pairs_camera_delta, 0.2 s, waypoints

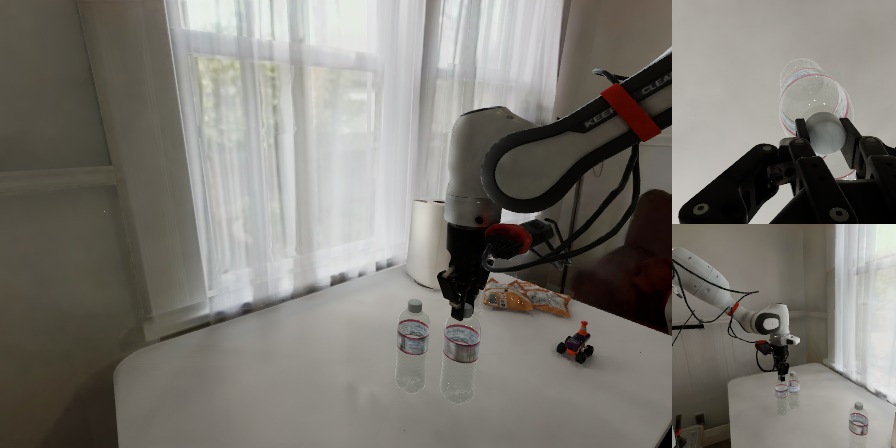R 232 157 600, 3 96 27, -81 18 -56, 28. Camera 536, -1 -96 -29

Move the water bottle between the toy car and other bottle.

position x=-3 y=+14 z=+3 rotation rx=+1.0 ry=+0.2 rz=+0.9 grip=-28
